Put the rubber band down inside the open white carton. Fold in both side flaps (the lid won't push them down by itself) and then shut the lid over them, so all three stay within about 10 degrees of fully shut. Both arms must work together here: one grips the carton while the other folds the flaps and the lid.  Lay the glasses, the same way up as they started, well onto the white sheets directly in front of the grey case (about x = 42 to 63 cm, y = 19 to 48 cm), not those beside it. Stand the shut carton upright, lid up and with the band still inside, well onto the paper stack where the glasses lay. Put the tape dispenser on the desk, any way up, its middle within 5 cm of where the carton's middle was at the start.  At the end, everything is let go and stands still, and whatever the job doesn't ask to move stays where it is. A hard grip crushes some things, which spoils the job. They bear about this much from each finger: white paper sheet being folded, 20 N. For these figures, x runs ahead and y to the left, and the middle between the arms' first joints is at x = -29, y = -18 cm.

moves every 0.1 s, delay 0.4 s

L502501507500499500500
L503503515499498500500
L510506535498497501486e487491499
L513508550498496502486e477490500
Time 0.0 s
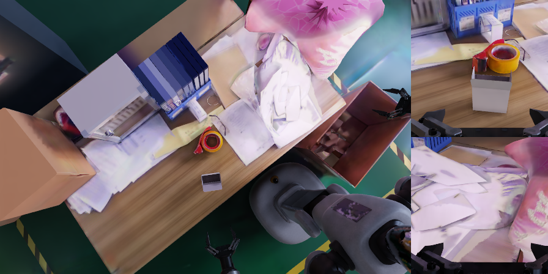C585 R686790318430558540549498587102e771754205 L508791177480559578597499525102e596757068

L522512561496496501476
L522512565496494502484
L525514567496495502477
L524515566496495501484e411482532
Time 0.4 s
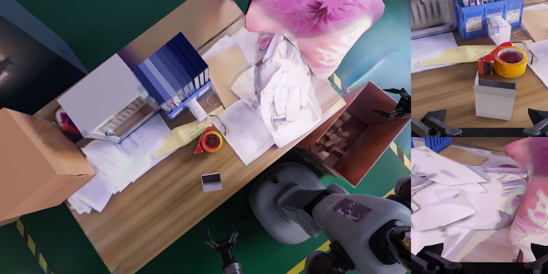C585 R686790318430558540549498587102e771754205 L508792186474560576595501532095e591756068

L523513567496495502477e397476552
L522514566496494502485
L522519564496494501480e401467596
L519521561496495502487
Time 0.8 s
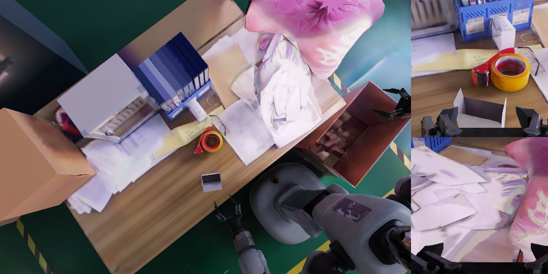C585 R686790318430558540549498587102e771754205 L513797211464562569591505542068e567749074

L514528556496495502484
L512532553496495502490e462482611
L510540548496494501488e478488604
L507541547497495502493
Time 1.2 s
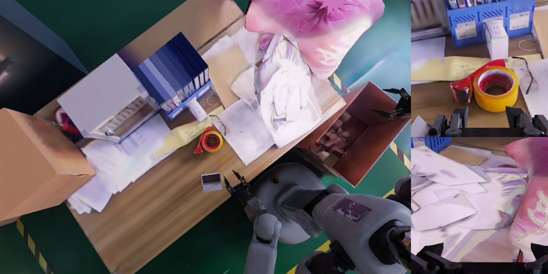C585 R686790318430558540549498587102e771754205 L521803238456564563586509550044e528738105

L506548544497495501492
L506552542497495501495
L504548539498495502495e515510573
L504545536498496502500e519506567
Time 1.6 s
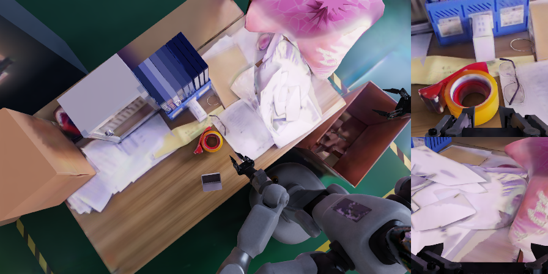C585 R686790318430558540549498587102e771754205 L526815260451566557582513556028e513733148

L499531526499497502500
L498520516
L498510506e507496516
L500504502e504491510
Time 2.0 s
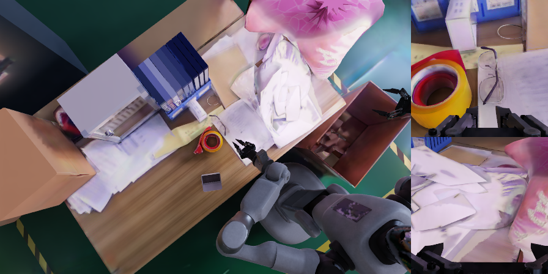C585 R686790318430558540549498587102e771754205 L531835276447567551578516560021e516739178

L498499501
hold
hold
hold
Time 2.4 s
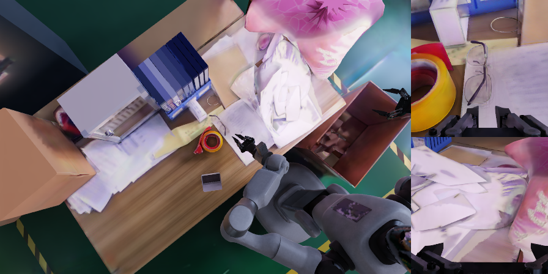C585 R686790318430558540549498587102e771754205 L531842282445567550577517562021e520740189

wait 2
L495500507
L490500513
L479499525e506489512
L473498533e508488516
L466496537
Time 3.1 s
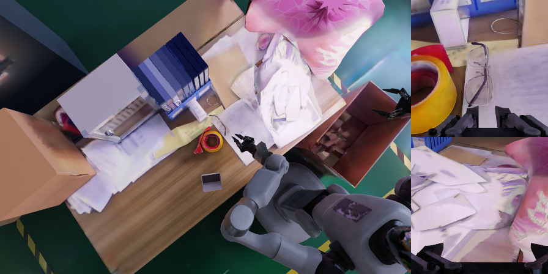C585 R686790318430558540549498587102e771754205 L530842282445567550577517562021e521738190

L465499535
L472502529
L477504522e509499515
L485509514e509498514
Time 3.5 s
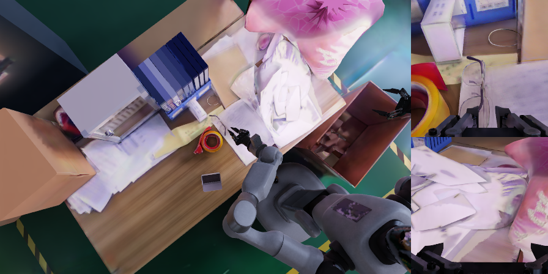C585 R686790318430558540549498587102e771754205 L523843293446567550577517561021e523736195

L486508510
L488510507
L490513505
L495508503e505500508
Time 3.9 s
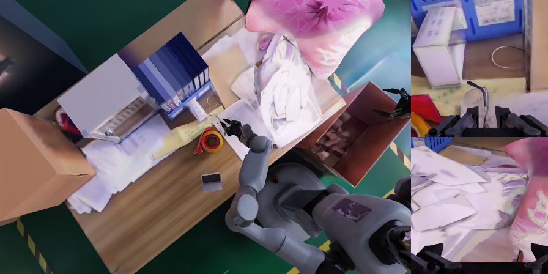C585 R686790318430558540549498587102e771754205 L514844303445567550577517562021e525737199

L498503501e504496506
L499499501499500501494
L499499500500500500494
L499500499500500500489
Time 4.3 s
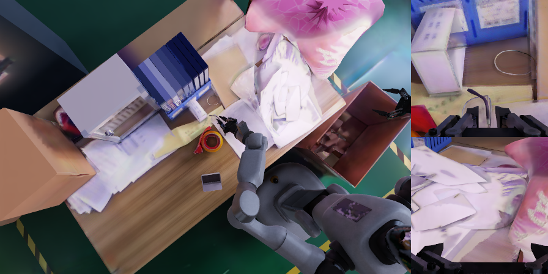C585 R686790318430558540549498587102e771754205 L510847307445567550577517562021e527738202

L499500499500500500491
L500500500500500500492
L500500500500500500495
hold
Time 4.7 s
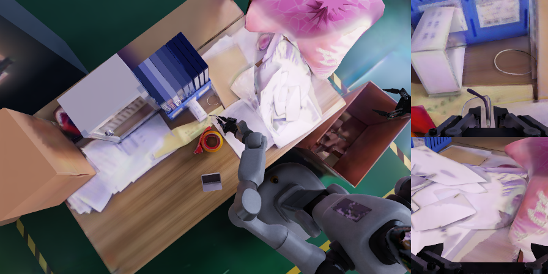C585 R686790318430558540549498587102e771754205 L509848307445567550577517562015e528737203

hold
hold
hold
L500495500500500500504
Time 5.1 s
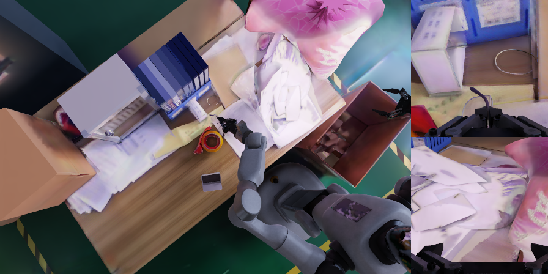C585 R686790318430558540549498587102e771754205 L509848307445567550577517562003e528737203

L500490500
L500479501
L501472501
L501475501
L502483501e501484499
L502494499e502490502
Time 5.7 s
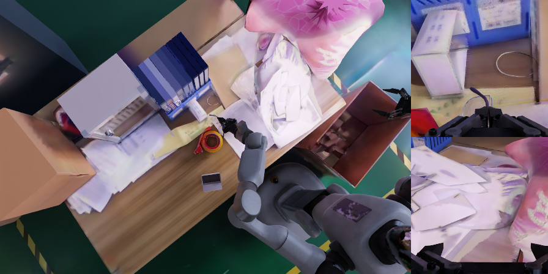C585 R686790318430558540549498587102e771754205 L509845307445567549577518562003e528735203

L501497501
hold
hold
hold
